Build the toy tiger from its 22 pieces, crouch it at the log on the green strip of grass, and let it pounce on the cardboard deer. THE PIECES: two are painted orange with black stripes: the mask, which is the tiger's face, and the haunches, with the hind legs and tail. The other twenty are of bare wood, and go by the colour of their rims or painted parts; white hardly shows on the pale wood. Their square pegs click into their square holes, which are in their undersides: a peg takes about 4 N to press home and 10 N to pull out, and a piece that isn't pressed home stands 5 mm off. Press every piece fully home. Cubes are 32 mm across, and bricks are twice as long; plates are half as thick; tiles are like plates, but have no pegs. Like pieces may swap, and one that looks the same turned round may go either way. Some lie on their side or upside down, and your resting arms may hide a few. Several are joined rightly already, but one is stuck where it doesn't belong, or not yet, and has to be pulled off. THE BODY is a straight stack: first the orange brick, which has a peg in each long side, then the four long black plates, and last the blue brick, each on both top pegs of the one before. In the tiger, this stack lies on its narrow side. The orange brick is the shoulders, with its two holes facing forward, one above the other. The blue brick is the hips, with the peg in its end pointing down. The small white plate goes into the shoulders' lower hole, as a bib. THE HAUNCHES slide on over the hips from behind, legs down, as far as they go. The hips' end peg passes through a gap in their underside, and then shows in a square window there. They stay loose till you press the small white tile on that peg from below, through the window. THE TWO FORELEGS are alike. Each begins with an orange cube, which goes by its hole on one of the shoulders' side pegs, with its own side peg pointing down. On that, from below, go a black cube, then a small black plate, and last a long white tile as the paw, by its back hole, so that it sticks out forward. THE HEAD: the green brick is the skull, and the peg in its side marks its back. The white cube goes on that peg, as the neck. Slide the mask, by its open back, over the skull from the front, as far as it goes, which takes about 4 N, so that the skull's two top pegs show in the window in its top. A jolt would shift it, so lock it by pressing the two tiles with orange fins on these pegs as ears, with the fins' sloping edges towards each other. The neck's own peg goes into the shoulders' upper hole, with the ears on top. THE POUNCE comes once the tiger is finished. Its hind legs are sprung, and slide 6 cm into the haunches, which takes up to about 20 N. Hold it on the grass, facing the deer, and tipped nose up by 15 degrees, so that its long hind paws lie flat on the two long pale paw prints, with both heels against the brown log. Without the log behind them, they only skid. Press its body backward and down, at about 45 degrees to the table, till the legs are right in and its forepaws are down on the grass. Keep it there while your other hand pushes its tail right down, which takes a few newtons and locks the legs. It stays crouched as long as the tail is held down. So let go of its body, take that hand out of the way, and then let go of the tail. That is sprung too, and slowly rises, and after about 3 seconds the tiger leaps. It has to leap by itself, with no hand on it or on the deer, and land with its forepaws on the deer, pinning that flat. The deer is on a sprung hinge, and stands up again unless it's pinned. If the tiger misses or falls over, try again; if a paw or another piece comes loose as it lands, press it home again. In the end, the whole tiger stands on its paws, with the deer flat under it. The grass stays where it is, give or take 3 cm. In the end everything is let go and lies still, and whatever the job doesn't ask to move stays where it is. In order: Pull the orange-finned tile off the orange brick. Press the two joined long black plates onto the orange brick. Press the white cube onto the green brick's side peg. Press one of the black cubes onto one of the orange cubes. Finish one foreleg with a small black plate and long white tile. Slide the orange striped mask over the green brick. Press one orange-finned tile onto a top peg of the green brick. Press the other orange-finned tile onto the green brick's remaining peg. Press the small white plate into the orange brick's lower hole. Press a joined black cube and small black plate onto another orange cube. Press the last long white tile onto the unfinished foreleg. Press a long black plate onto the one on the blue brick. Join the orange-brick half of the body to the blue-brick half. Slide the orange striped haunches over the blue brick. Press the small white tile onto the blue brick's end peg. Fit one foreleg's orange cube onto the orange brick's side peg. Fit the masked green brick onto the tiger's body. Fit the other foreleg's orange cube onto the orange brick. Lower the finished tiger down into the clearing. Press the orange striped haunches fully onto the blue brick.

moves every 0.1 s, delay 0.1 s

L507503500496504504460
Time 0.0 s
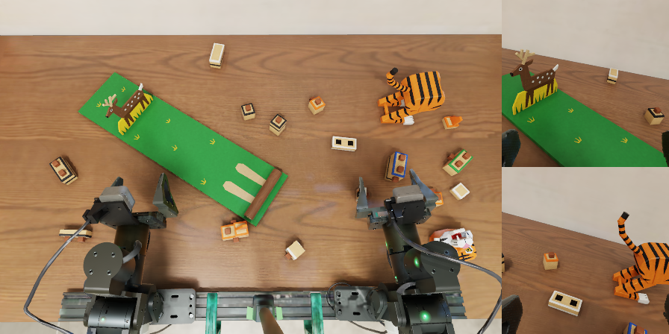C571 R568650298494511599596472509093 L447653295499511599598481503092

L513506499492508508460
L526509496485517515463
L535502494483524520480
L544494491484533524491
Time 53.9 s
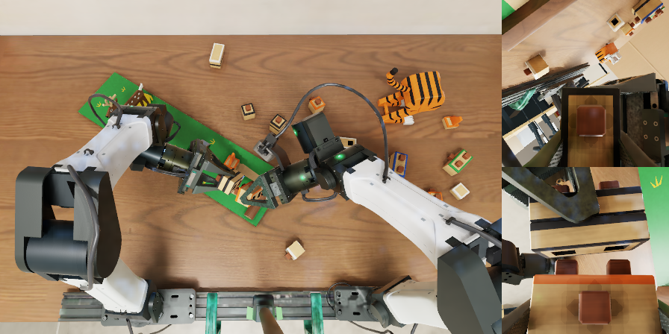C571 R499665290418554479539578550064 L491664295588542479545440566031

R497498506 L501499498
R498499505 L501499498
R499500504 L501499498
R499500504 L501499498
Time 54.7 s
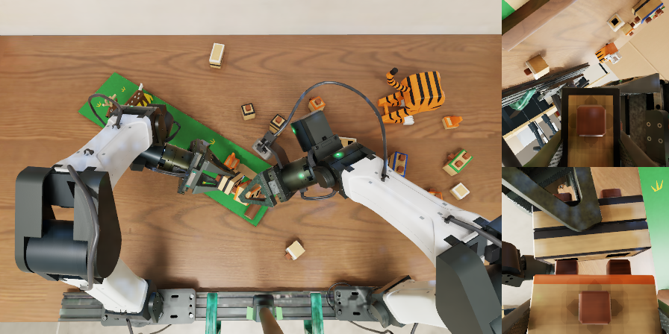C571 R498665291418554480539578550064 L491664295588542478545440566031

R499499503
R499500503
R499499503
R499499503
R499499503
R499500503
R499500503
R499499503
R499500503
R499500503
R499500503
R499500503
R499500503
R499496503503501501490 L500503498500501501490
R498492503503501503490 L499506497499501503490
R497486505504501504490 L498510495499502504490
R496480506505500506490 L497513493498503505490
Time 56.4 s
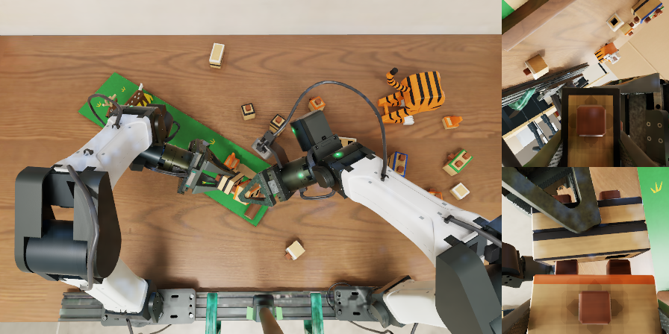C571 R498665291418554480539577550064 L491663296588542479545440566031

R496475507506499507490 L495517490497504507490
R495469508507499509490 L494521489496504508490
R493463508509498510490 L493524487496505510490
R492458508509497512490 L492527486495505511490
R493461506510498514490 L492526487496505511490
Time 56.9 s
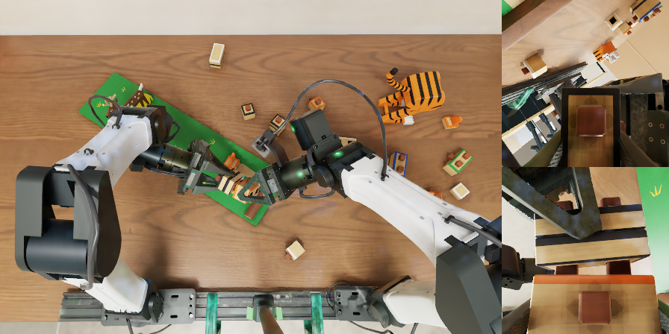C571 R497664292418554481539577550064 L491663295589541479544440567031

R492463506512498516490 L492527487496505511490
R493465505513499518490 L492527486496506512490
R495467501511500518490 L493529483495508513490
R497472499510501517490 L495525483495507512490
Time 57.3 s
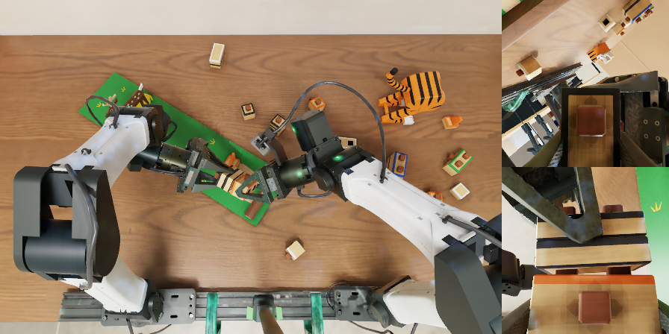C571 R496664294415550485535577554064 L490663297590539481541438567031

R498477499509502515490 L496522485496507511490
R498485501506502509490 L502513486497506507490
R498492503504503503490 L507505487497506504490
R497490505504503502490 L508505485497506504490
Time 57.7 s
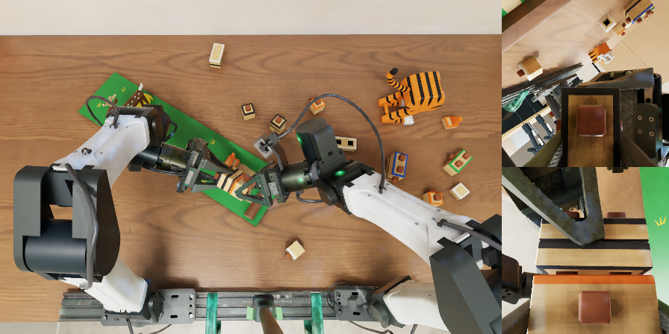C571 R495665294410543490531577556064 L490663297590540481541438567031

R497489509505504502490 L509506485497506504490
R495485514508504502490 L512504481496507502490
R493481519511505502490 L516503477495508501490
R491476524514506503490 L520502473494509500490
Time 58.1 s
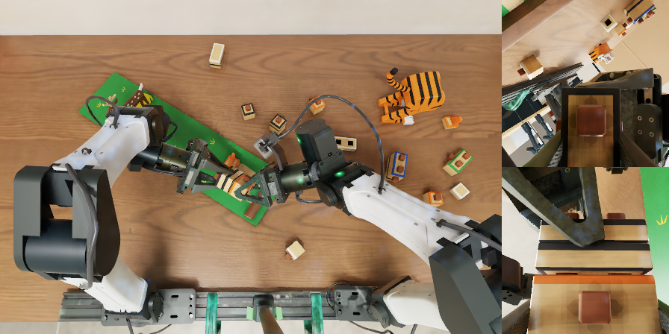C571 R495665294410543490531578555064 L490663296590540481541439568031

R488471529517507504490 L524501469492510499490
R489471529517506504490 L524500470492510499490
R489471528516506504490 L523500470492510499490
R493479519512504503490 L516502478495508501490
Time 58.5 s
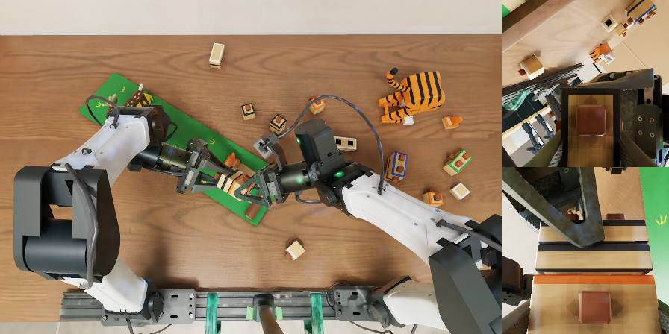C571 R495665294410543490531578554064 L490663296590540481542439568031

R497486511507503502490 L510505485498506502490
R500492503503501502490 L503506491500505504490
R503498496499500502490 L497508497502503506490
R504499495 L496508498502503506490
R505500493499500501490 L495508498502503507490
R505500494 L496508498502503507490
R505499494 L496508498502503506490
R505499494 L496508498502503506490
R504499493 L496508498502503506490
R504499493 L496508498502503506490
R505499493 L496508498502503506490
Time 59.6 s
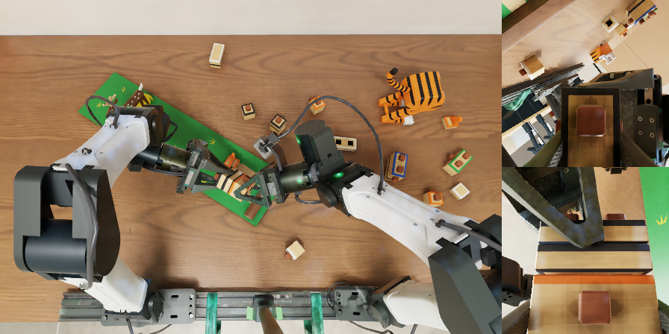C571 R495665293410543490531578554064 L490663296589541481542440568031

R505498495 L496507499502503506490
R503496497 L497505499502502504490
R503496496 L498504500502502504490
R503496496 L498504500502502504490
R503496497 L498504500502502504490
R503496497 L498504500502502504490
R503496497 L498504500502502504490
R503496497 L498503500501502503490
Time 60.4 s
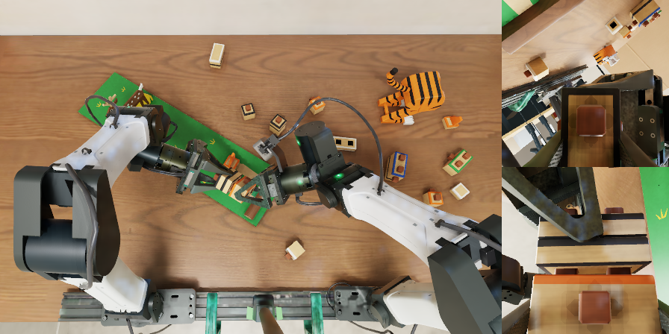C571 R495666293411543489532579553064 L490664296588542480544440567031

R503496496 L498503499501501503490
R503495496 L499503499
R502495496 L499502499
R502494496501499503490 L498501499
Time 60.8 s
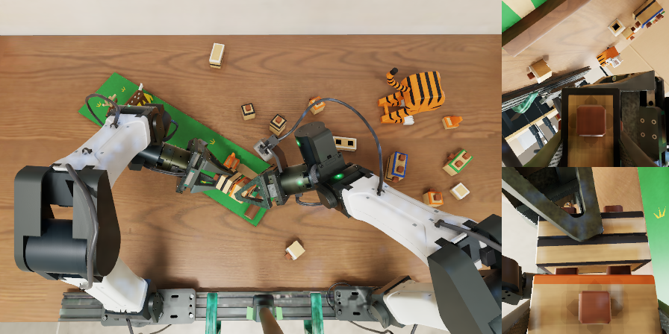C571 R495666293411544490533578553064 L490665296587544479546440566031

R502494496501499503490 L498501499
R502494496 L498501499
R502494496 L498501499
R502494496 L498501499
